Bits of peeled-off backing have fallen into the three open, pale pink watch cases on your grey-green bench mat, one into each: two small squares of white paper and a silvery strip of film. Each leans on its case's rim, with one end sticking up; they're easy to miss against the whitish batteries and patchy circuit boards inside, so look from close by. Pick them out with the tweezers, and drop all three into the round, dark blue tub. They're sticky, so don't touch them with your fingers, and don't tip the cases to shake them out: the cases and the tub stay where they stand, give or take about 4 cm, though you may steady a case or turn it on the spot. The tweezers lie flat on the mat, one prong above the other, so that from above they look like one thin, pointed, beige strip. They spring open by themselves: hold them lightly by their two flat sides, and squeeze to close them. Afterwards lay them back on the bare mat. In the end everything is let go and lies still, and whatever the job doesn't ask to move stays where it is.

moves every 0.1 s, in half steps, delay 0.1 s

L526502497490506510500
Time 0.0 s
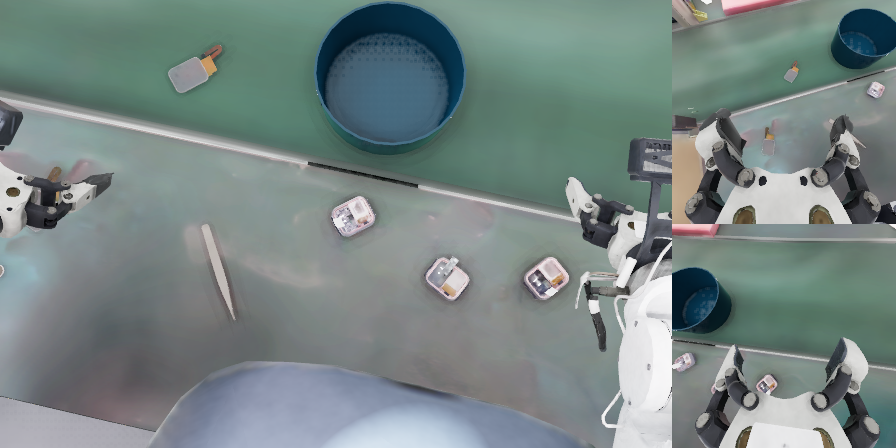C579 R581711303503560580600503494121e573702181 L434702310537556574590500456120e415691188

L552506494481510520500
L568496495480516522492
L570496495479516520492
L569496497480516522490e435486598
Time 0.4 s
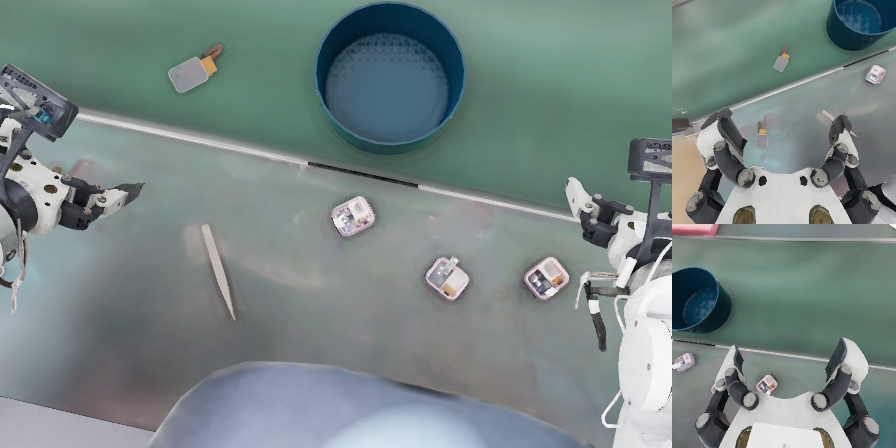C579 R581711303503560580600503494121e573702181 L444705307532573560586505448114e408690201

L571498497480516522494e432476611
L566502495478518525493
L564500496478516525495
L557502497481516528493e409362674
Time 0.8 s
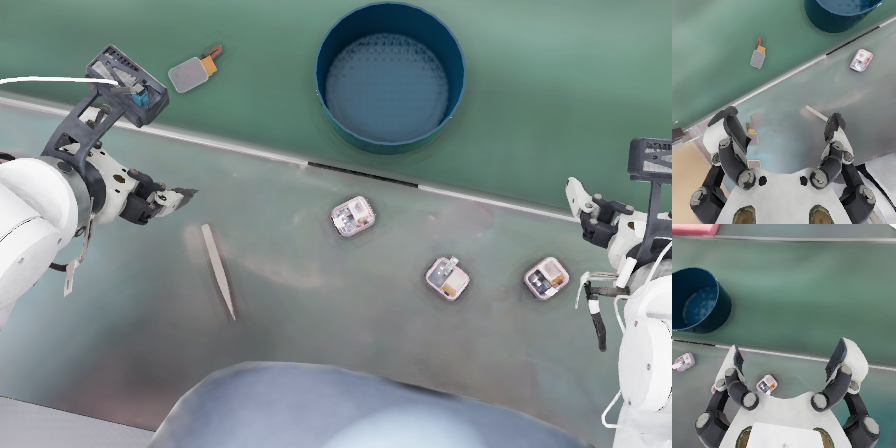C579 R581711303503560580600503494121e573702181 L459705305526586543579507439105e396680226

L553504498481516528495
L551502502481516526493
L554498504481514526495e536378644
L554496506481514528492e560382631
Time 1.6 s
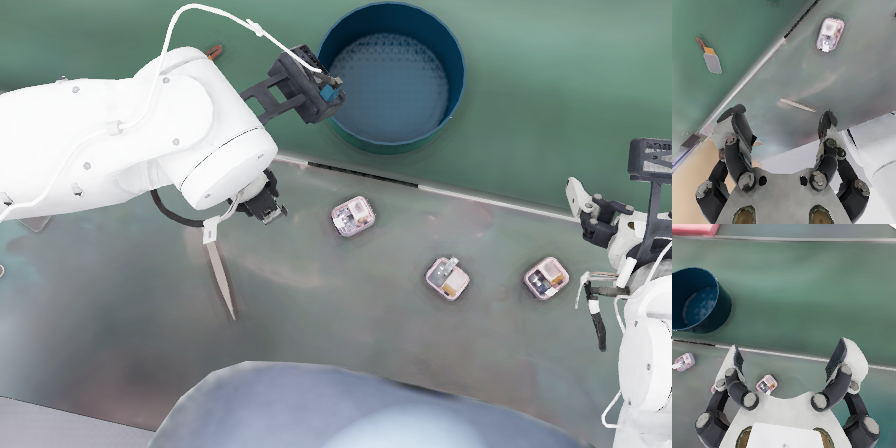C579 R581711303503560580600503494121e573702181 L484708301499600508561507421088e409639276

L560500503481514526495e624422550
L559504509483512526493
L558510505482512524495
L551522502484512521492
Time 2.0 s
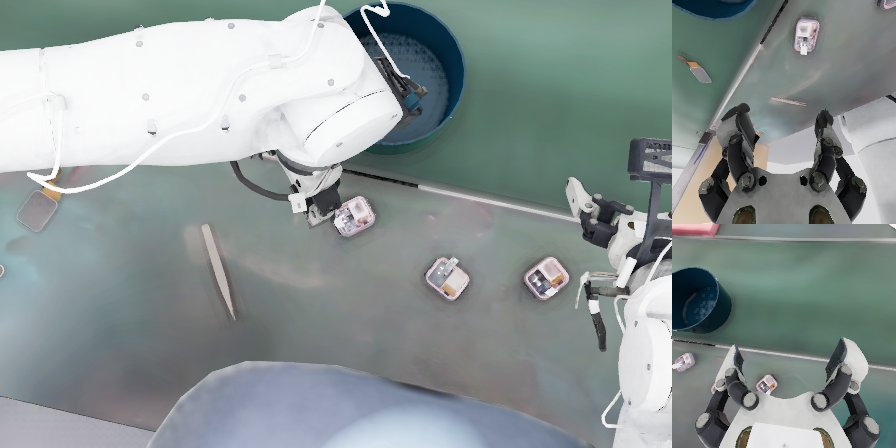C579 R581711303503560580600503494121e573702181 L496710299482598492552502414080e433628284

L547530503485510519494e621478495
L540546505498504502489
L531554510512500488491
L516546499508500486495
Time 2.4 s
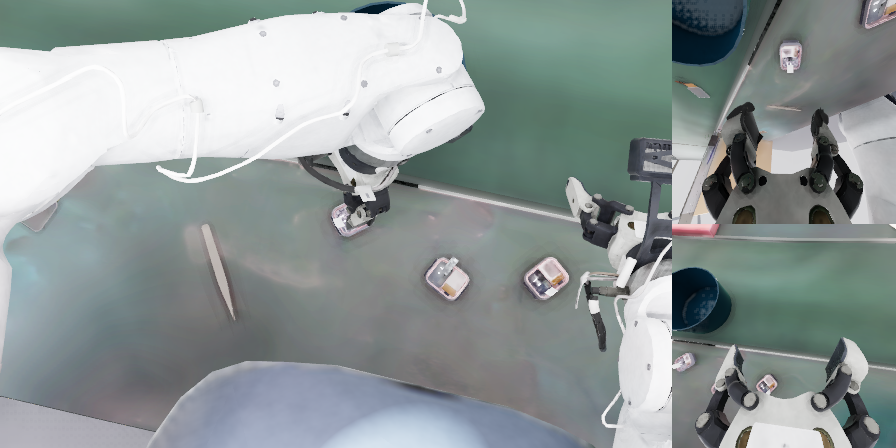C579 R581711303503560580600503494121e573702181 L505718300480598491548502412068e449625284

L511542494504502489491e500498500
L508538498504500491491e504494499
L502530502505502495494
L506524497503500495500
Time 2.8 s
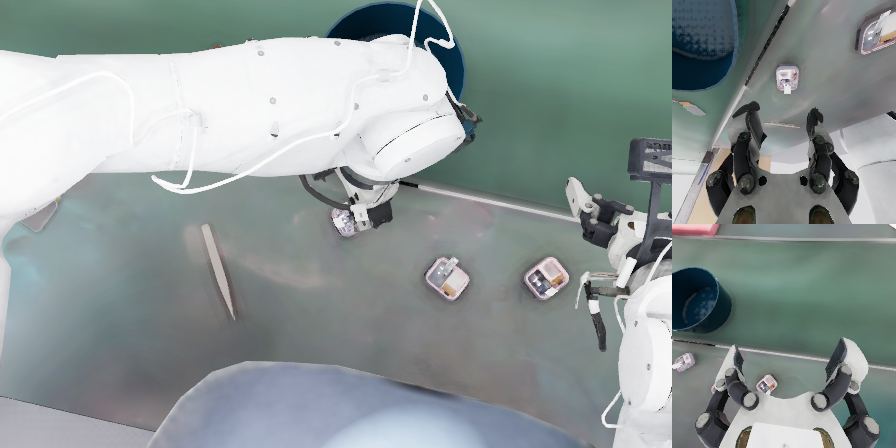C579 R581711303503560580600503494121e573702181 L508725300487599494547501412059e448627285

L503522495501500496500
L502518498501500496500
L500516500
L500514500502500498500
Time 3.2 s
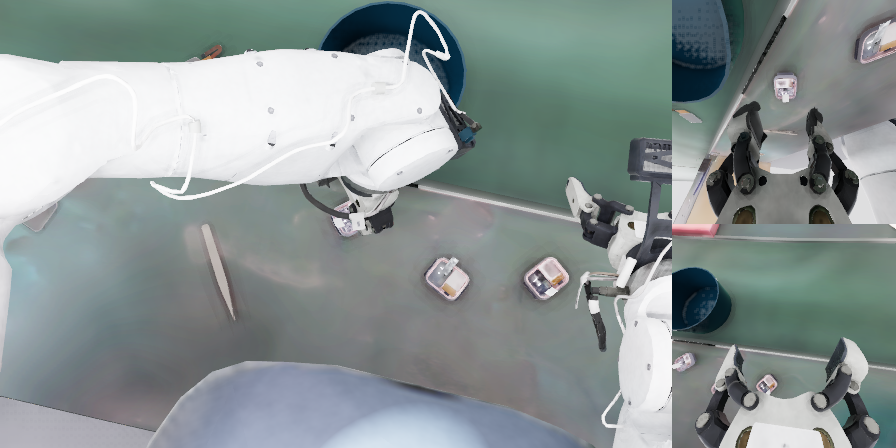C579 R581711303503560580600503494121e573702181 L509729299490599495547500412058e448628285

L502514500e504496499
L502512500502500498500e504496499
L502510502
L500504502
